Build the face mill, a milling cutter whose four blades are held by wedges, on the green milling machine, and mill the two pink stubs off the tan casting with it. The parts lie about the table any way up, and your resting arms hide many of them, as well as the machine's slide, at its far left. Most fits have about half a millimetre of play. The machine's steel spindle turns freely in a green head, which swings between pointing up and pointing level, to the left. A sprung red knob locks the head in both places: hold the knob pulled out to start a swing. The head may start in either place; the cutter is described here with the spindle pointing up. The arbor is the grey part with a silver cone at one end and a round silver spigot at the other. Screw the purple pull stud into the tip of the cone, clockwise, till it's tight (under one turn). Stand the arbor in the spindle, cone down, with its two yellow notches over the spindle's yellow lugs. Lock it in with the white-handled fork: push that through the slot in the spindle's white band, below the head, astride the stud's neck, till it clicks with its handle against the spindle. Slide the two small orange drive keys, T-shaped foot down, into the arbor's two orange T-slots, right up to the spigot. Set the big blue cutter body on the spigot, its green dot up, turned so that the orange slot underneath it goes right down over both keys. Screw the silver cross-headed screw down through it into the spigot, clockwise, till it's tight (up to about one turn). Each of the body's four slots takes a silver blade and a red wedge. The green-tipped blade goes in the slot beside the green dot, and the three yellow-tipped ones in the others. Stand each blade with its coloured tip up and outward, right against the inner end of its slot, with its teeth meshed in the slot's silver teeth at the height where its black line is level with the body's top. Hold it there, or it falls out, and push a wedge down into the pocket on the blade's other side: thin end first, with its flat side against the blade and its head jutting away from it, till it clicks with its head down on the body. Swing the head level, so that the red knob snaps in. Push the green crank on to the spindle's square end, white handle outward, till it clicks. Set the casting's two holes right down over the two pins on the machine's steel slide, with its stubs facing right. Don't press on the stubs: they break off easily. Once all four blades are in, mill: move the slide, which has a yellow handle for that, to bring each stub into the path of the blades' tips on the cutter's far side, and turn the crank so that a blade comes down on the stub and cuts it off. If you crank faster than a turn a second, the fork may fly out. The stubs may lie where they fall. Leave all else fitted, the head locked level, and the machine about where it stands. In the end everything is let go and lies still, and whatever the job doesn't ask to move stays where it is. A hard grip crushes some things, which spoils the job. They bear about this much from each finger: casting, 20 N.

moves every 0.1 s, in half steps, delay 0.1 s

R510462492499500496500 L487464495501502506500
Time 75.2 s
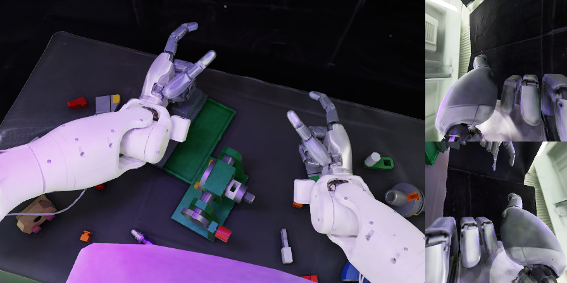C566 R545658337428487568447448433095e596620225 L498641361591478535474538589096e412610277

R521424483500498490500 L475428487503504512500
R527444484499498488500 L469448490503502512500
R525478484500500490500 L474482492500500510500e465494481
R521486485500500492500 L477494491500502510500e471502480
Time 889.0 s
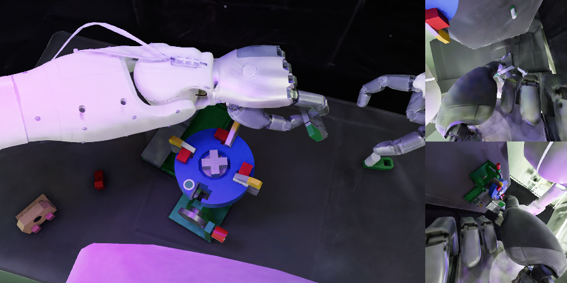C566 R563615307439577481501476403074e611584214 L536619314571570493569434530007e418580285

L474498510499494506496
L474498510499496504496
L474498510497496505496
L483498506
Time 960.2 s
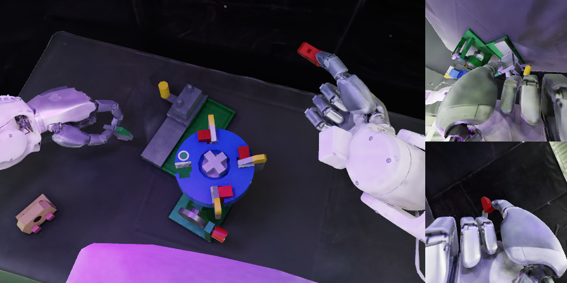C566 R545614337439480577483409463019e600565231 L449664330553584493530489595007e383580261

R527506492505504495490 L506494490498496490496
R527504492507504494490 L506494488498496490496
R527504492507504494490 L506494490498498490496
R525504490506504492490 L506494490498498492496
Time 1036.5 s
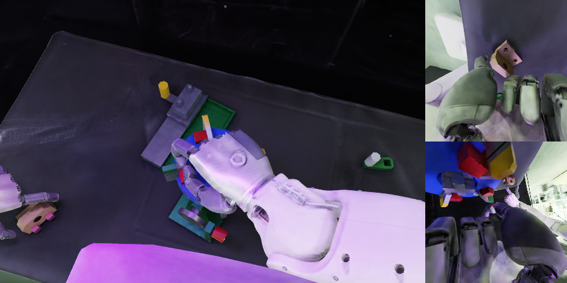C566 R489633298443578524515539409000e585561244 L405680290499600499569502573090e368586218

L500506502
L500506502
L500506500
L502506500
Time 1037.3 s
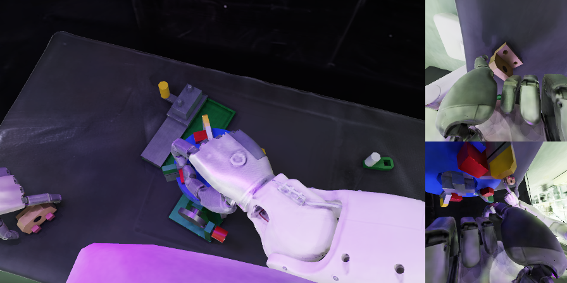C566 R489633298443578524515539409000e585561244 L405682291499600499569502573090e368586220

L500508502
L500506502
L500500500500500500494
L500500500500500500494
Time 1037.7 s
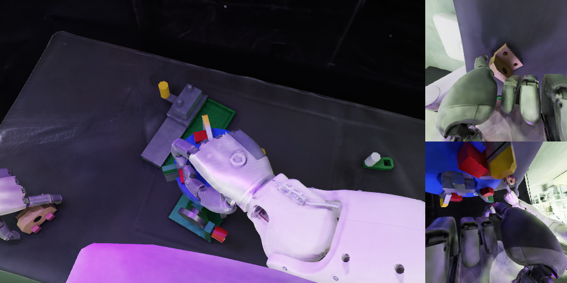C566 R489633298443578524515539409000e585561244 L405684291499600499569502573089e368586222

L502500500500500500488
L502500500500500500490
hold
hold
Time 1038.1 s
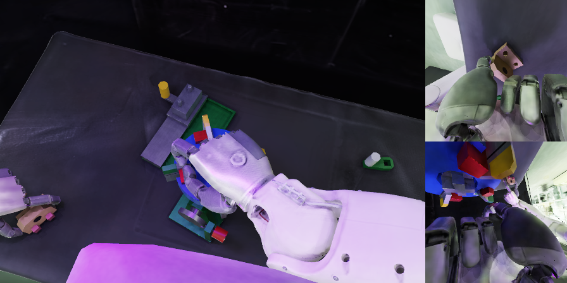C566 R489633298443578524515539409000e585561244 L405684291499600499569502573075e368586222

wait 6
L500500500500500500495
L500500500500500500495
hold
hold
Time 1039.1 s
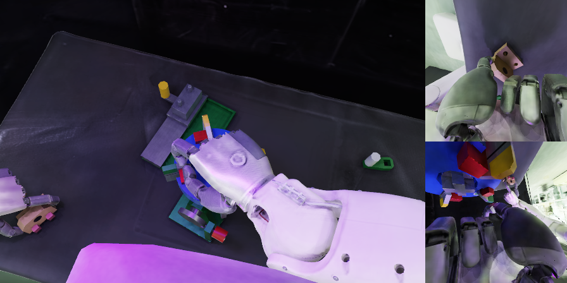C566 R489633298443578524515539409000e585561244 L405684291499600499568502573070e368586221

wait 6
L515462511
L528426523500498500500
L518452515
L505488503
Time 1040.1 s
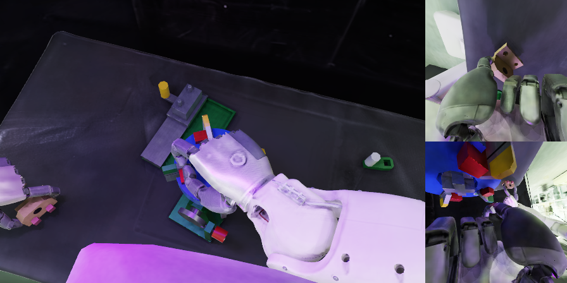C566 R489633298443578524515539409000e585561244 L408675293499600499568502573070e368586218

hold
hold
Le500502498
L503500503500498500500e500504498
L504502507500494500500e500510498
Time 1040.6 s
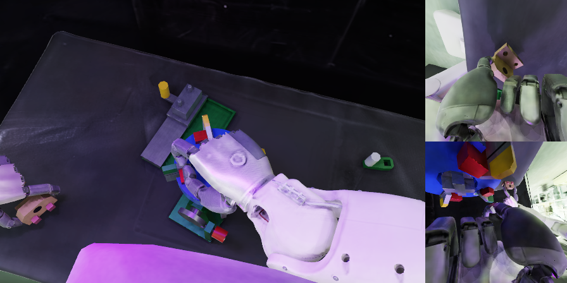C566 R489633298443578524515539409000e585561244 L409674293499600499568502574070e368586217

L505502511502492498500e502514498
L507502515502492498500e502520500
L512504518500492498500e502524502
L515502523500490498500e503528505
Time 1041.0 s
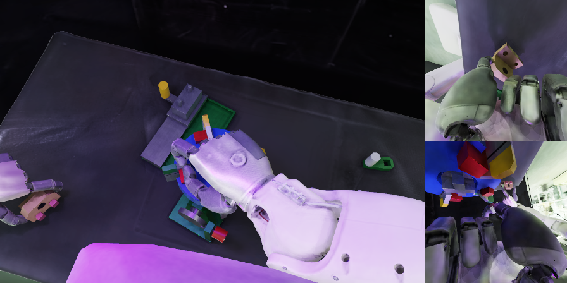C566 R489633298443578524515539409000e585561244 L410675295500600499564501577070e369589217

L520502526501490496500e506530507
L525502529501490496500e506534509
L532500532499490496500e507536513
L538498534499492494500e510538518
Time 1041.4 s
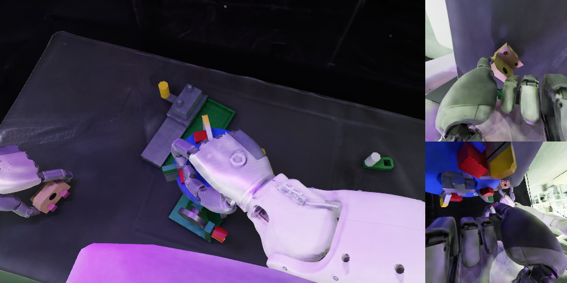C566 R489633298443578524515539409000e585561244 L415676301503600498557500582070e370597219

L543498536499494494500e511538522
L547496537499494496500e512536528
L550490538499496496500e513532532
L554488539e516530535
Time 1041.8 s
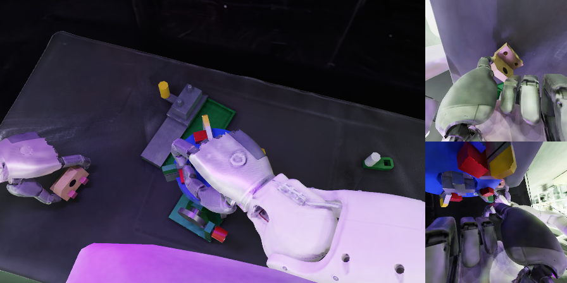C566 R489633298443578524515539409000e585561244 L424676307506600496554500584070e373605225

L556484541e517528539
L556480541e518524543
L555478537e518518545
L553476535500502502500e518512545
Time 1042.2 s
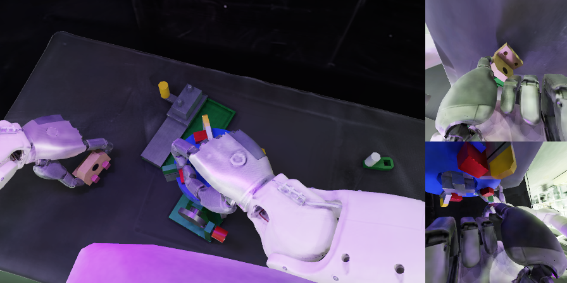C566 R489633298443578524515539409000e585561244 L436673315507600495553500585070e376610233

L549476534e519508547
L544472533503504503500e518504545
L540472532503504505500e518500543
L537472529503504505500e517498539
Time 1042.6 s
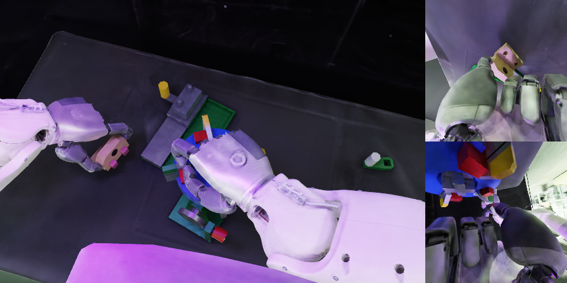C566 R489633298443578524515539409000e585561244 L446669322504600495555502583070e380612242

L530474524503504505500e514496534
L523478519503502505500e512494528
L518482516503502505500e509494523
L513486511e508496517
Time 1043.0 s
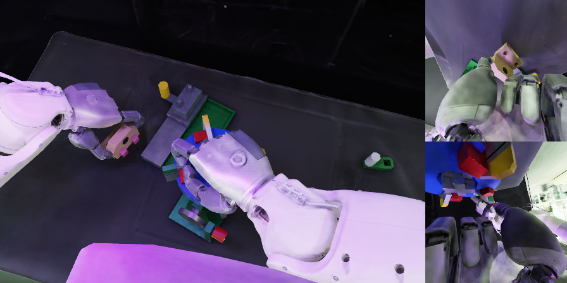C566 R489633298443578524515539409000e585561244 L452664326500600497557503582070e383611249

L508492506e504498509
L503498503e503498505
hold
hold
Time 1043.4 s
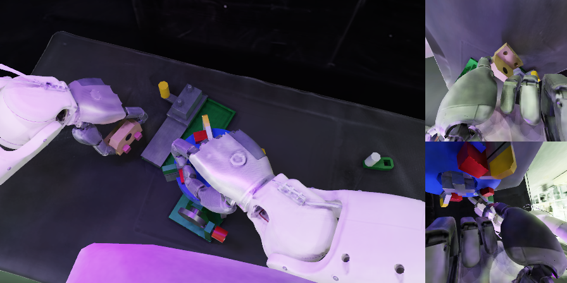C566 R489633298443578524515539409000e586561244 L453663327499600498557503582070e384610251

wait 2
R507500503498500502500 L510496508
R515498503497500503500 L520494514500498502500
R517498502495500503500 L524494515
R517498502 L522494518e510486526
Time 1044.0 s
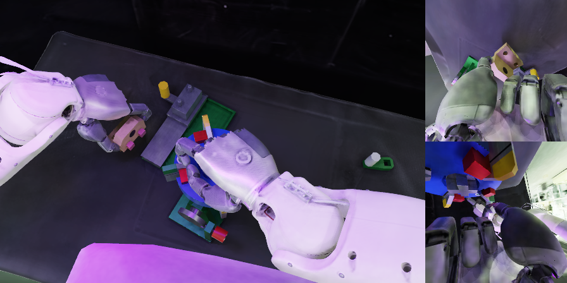C566 R491633298441578523515538409000e587562243 L456662329498600498557503582070e385611253

R519500504497498503500 L522494516500498500500e508480529
R517500504495498503500 L519490520
R517500504495500503500 L522494518500498500500
R515498503 L520496514
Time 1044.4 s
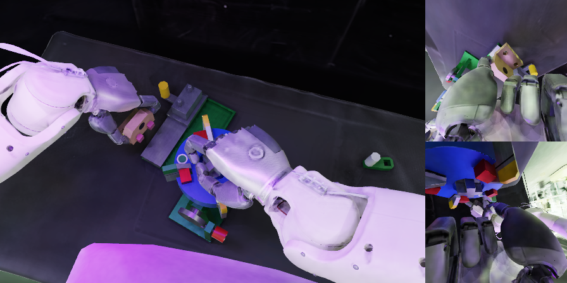C566 R495633299439577520515535408000e591563240 L460661333498600498555503583070e388610258

R517500502497500503500 L520496514500498500500e511486522
R517500502497498503500 L522494516e512482526
R517500502497498503500 L521490520500498500500
R517498504497500503500 L522494516500498500500
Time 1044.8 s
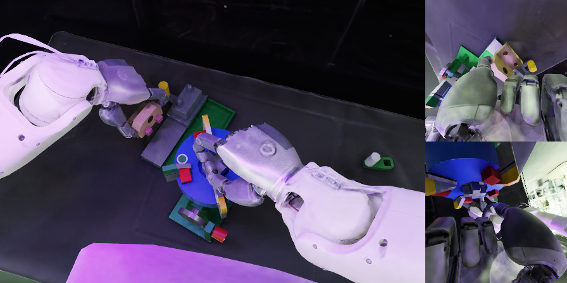C566 R498632299437576517515534407000e593564238 L465660336498600497554503584070e391609263

R517498504495500503500 L524494515
R517500502 L522496518500498500500e517490523
R517500502497498503500 L522496518e515484523
R517498502 L518492516502498502500
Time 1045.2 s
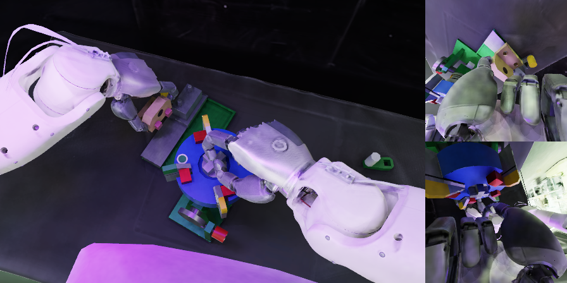C566 R502632300436575515515531406000e596565236 L470659339498600497553503585070e395609267

R509500502 L520494514500498500500
L522496516500498500500
L524494515
L522494516500498500500e519488520
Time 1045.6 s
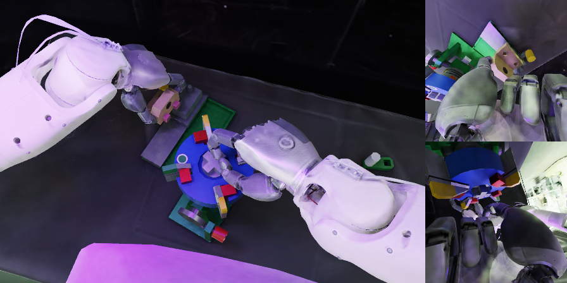C566 R503632300435575514515531406000e597565235 L474658343498600498552503586070e399608270

L522496516e519486520
L520494518500498502500
L521494514
L519494512500498500500
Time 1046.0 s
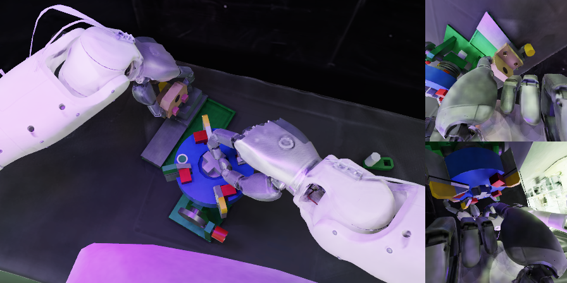C566 R503632300435575514515531406000e597565235 L478657346497600497550504586070e404607274

L512498510
L510502508
L512504508e510490510
L514504507500498500500e510488510
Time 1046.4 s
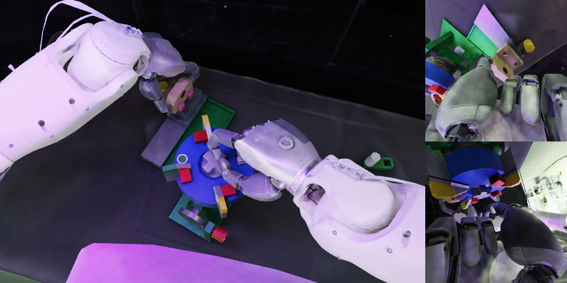C566 R503632300435575514515531406000e597565235 L481657348497600497550504587070e407607276

L510502510
L510504508
L510502506
L509502504
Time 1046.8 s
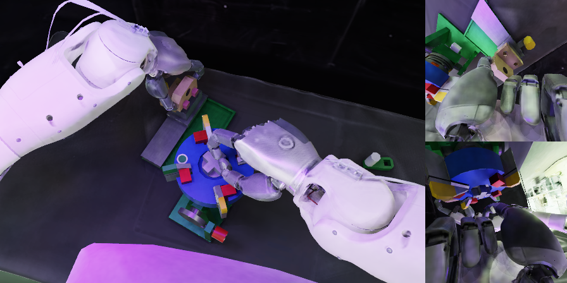C566 R503632300435575514515531406000e597565235 L483658350497600497548504587070e409606277

L507502505
L507502505
L507502505
L507502503
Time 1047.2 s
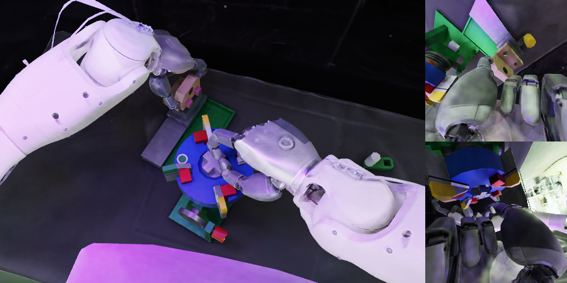C566 R503632300435575514515531406000e597565235 L485659351498600497548504587070e411606278

L505502503
L505502505500498500500
L507502505
L507502503
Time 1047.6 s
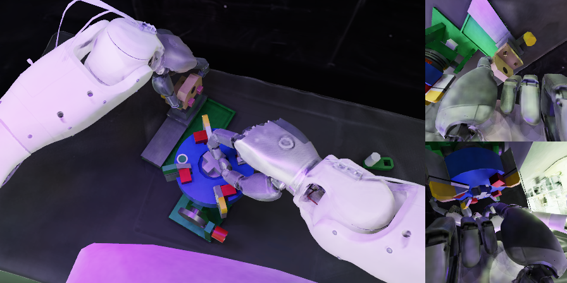C566 R503632300435575514515531406000e597565235 L486659352498600497548504588070e412606279

L505502503
L505502505
L505502505
L505502503
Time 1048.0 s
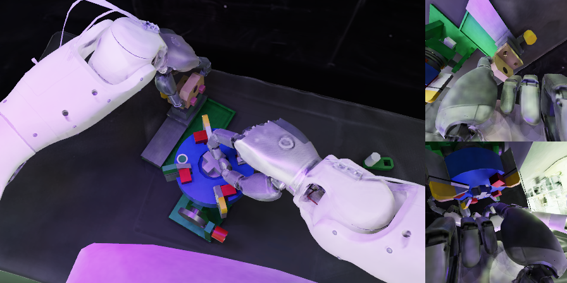C566 R503632300435575514515531406000e597565235 L487660353498600497547504588070e414607279

hold
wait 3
L502502500
L503506497500504498500
L502506498
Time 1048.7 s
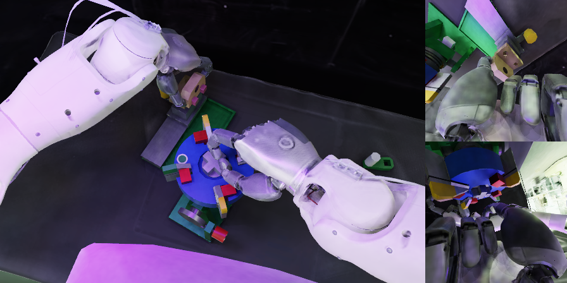C566 R503632300435575514515531406000e597565235 L488660353498600497548504588070e414607279

hold
hold
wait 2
L500504500
L500506500
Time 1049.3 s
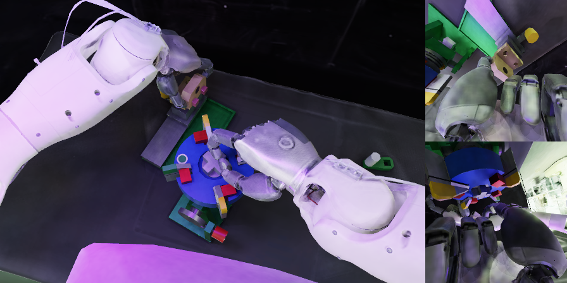C566 R503632300435575514515531406000e597565235 L488661353498600497549503587070e414607279

L502506500
L502508500
L500506500
L498506500
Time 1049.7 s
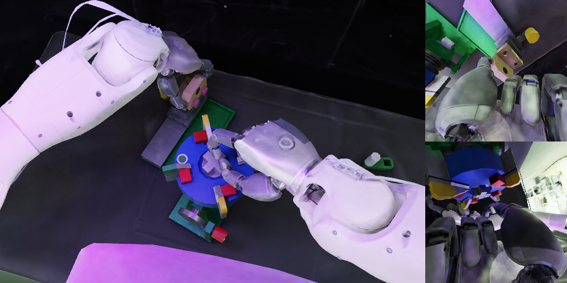C566 R503632300435575514515531406000e597565235 L488662353499600497549503587070e415607279

L498508500
L500508498
L500508498
L500504500
